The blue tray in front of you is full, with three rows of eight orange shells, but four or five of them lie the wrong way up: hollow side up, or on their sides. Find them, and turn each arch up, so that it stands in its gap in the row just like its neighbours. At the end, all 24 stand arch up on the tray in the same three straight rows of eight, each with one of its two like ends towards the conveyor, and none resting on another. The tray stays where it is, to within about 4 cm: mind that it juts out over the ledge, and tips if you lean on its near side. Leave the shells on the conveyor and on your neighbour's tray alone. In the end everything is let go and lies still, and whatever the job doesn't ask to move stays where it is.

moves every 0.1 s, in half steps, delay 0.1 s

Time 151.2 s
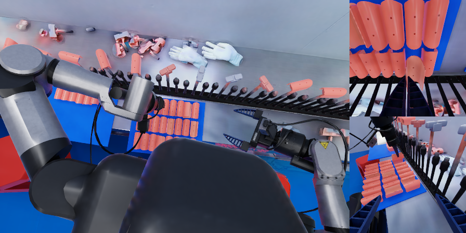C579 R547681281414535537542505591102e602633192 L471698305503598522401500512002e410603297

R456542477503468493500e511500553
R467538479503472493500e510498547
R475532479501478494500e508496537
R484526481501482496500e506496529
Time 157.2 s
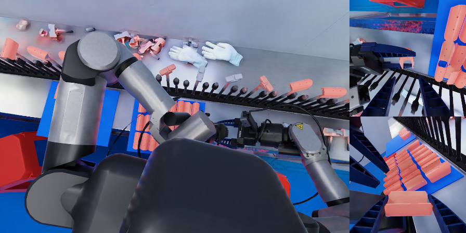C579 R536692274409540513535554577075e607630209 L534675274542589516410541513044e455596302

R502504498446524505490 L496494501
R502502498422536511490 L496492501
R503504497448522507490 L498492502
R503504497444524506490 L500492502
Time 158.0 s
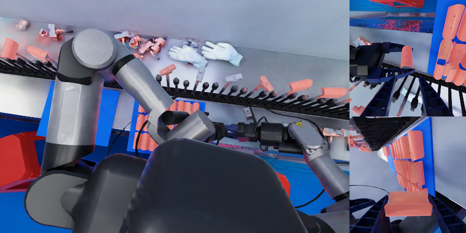C579 R536692274409540513535589471075e609626214 L533674274542589516409540513044e455594302

R504504499426532510490 L504504501
R503504497438526507490 L503506497
R502504498440526507490 L503506497
R502504498432530508490 L504508499e506496499
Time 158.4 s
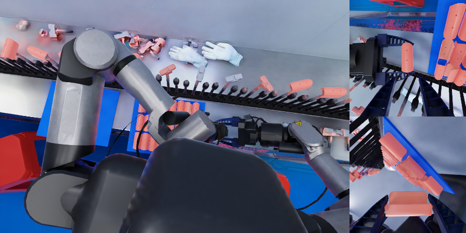C579 R536692274409540513517562424075e610623216 L533674274542589517410541513044e455594302

R503504497438526507490 L504506499
R503502497440526507490 L504506499
R504502499434530506490 L504506499
R501502496440526507490 L504506499
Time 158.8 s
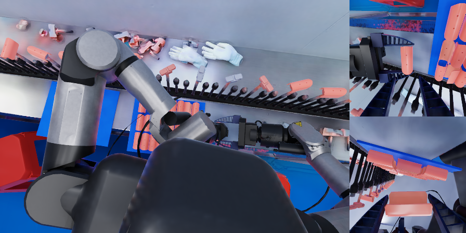C579 R536692274409540513495520402075e611621217 L534676274542589517409540513044e456594302

R499502496470514504490 L502504500
R501502496492504500490
R502502498
hold
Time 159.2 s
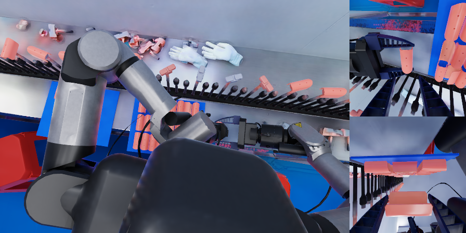C579 R536692274410541513486500401075e611620218 L534676274542589517409540513044e456594302

hold
hold
L506508499
L510518498
L512524497
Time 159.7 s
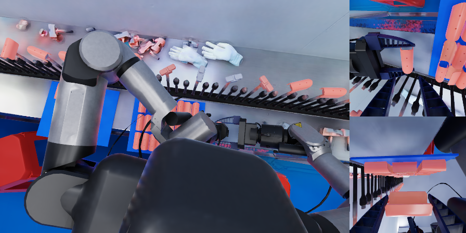C579 R536692273410541513486500401075e611619218 L535677274542589517410541513044e457595302

L510524498
Re503490512 L510524498500502502500
Re503488516 L510524498
L512524497
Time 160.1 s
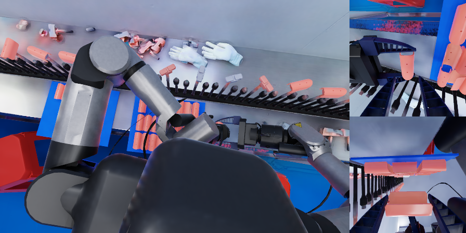C579 R536693273410541513486499401075e611619219 L537682274542589517409540513044e460599301

L510524498
L510524498
L508524498
L505516497
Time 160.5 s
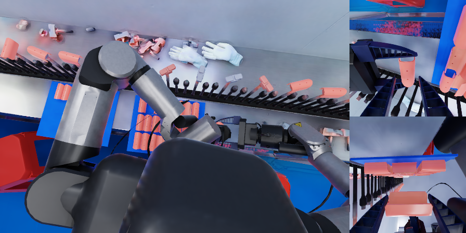C579 R536693273410541513486499401075e612618219 L539687274542589517409540514044e462602300

Re501490514 L505514497498502500496
Re501488514 L508516498
L502512500
L502506498
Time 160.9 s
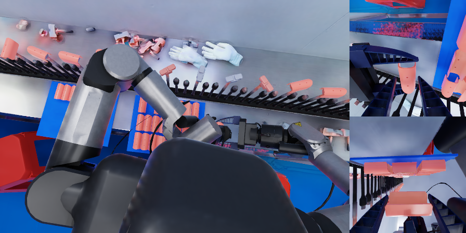C579 R536693273410541513486500401075e612617221 L540690273542589516409540514041e463604300

L502504500
L502504500500500500485
L500502500500500500485
L500500498500500500491
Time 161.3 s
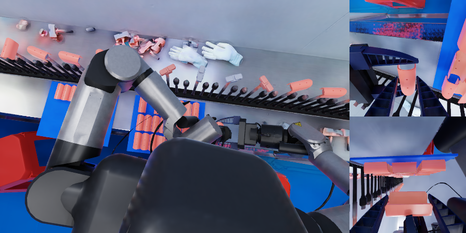C579 R536693273410541513486499401075e612617221 L541691273542589516409540514033e463604300

hold
hold
hold
R500500500500500500525 L500500500500500500506
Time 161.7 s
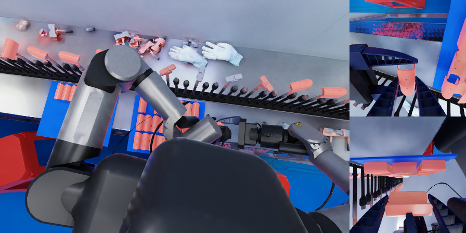C579 R536693273410541513486500401075e612616221 L541691273542589516409540514030e463604300

R500500500500500500525
R500500500500500500518 L496496501
L492492502
L491488504
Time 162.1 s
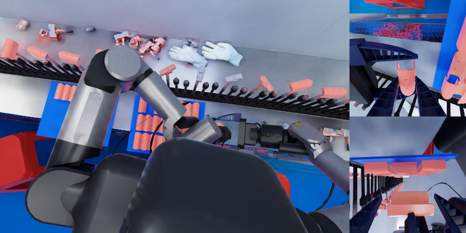C579 R536693273410541513486500401099e612616221 L540690273542589515410540514030e463604300

Re501492512 L491490506
Re501492512 L493490506
L493492508
L493492508
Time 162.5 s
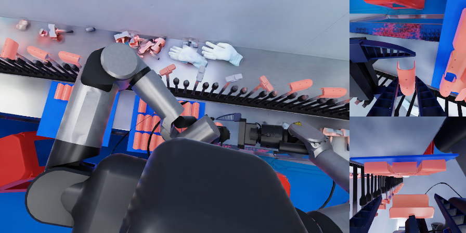C579 R536693273410541513486500401099e612615222 L539689273542589515410540514030e462603300

L493492506
L493492506
L493492508
L495496507
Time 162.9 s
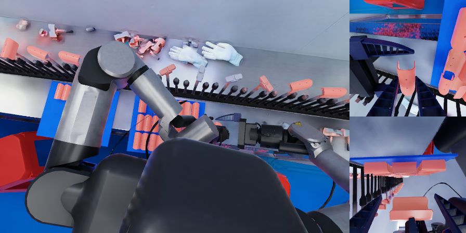C579 R536693273410541513486499401099e612615222 L538687273542589515410540514030e461602301

L497496505
L495494505
L493492508
L493492508
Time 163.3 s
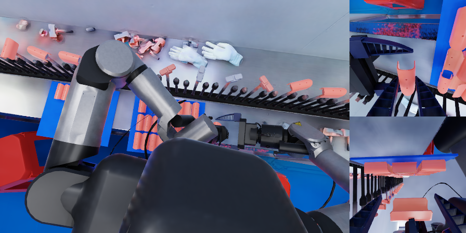C579 R536693273410541513486500401099e612615223 L537687273542589515410540514030e460602301

L495492505
L495494505
Re500494510 L495494505
Re500494510 L495496507
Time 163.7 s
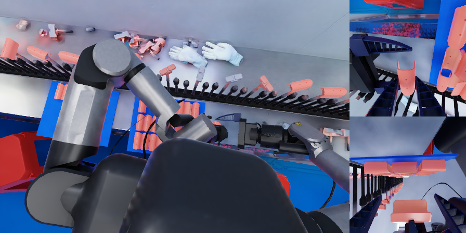C579 R536692273410541513486500401099e612615223 L536686273542589515410540514030e459601301

L497498507
L499498504
L499498504
L499498504
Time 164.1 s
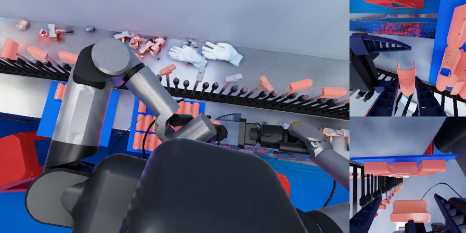C579 R536693273410541513486500401099e612614223 L536685274542589515410540514030e459600301

hold
hold
hold
L483508516503500503500e492494502
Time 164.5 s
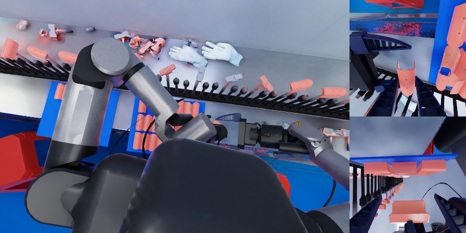C579 R536693273410541513486499401099e612614224 L536685274542589515409540514030e458600302

L438528554509502514500e465482508
L376550598514502526500e431468513
L320558625514498536500e400456511
L282556620510496539500e384450502
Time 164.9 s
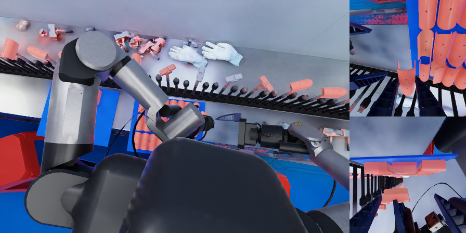C579 R536693273410541513486500401099e612614224 L519691288531593521406527518030e448595303

L273544596504492536500e379450491
L286532562497490531500e388456481
L329520531493490524500e409468479
L392512511495492513500e445480483
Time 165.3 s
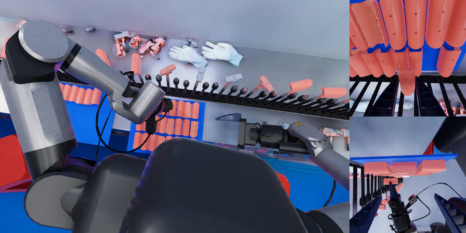C579 R536693273410541513486500401099e612614224 L476699305507597524401504515030e426587301

L455508499497494505500e486486493
L489504496e513482501
Le521480502
Le521480502
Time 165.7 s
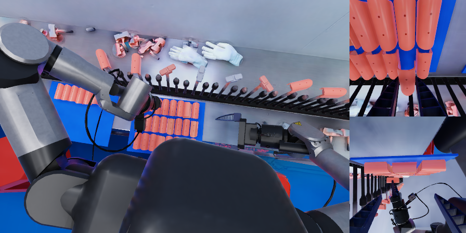C579 R536693273410541513486500401099e612614224 L467700306503597522401500512030e418587299

Le521480502
Le521480502
L497506497
L497512497
L499518496e482536500
L500522498e479544498
L502522500
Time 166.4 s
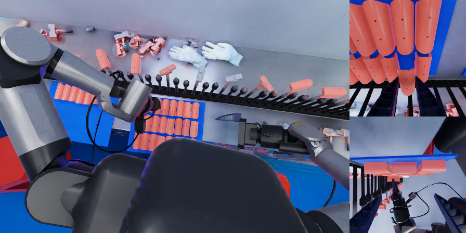C579 R536693273410541513486500401099e612614224 L466703305502598522401500512030e417591299

L500522502
L502522502e487538497
L504524499e482544494
L502514500
